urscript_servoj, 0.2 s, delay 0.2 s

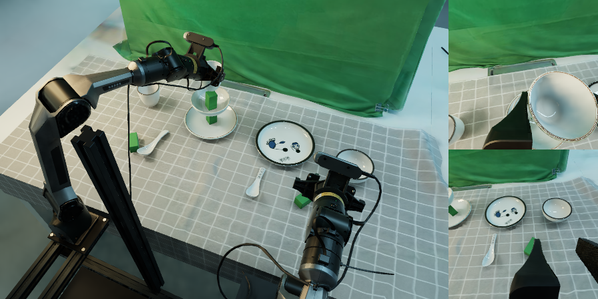R joints 0 38 -28 0 25 0, 232 -284 218, 81 4 -58, 1 -100 -6, 48. L joints -27 102 -84 30 29 -36, 485 116 219, 77 -12 -63, -16 -99 0, 73. Camera -255 -230 875, 58 23 -78, 38 -92 0
servoj([-0.0051, 0.6624, -0.4938, 0.0000, 0.4423, 0.0013]) # right
rq_move(131) # right
servoj([-0.4627, 1.7795, -1.4712, 0.5165, 0.5069, -0.6352]) # left
rq_move(67) # left

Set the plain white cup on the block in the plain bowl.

rq_move(130) # right
servoj([-0.4623, 1.7932, -1.4151, 0.5682, 0.4526, -0.7048]) # left
rq_move(173) # left
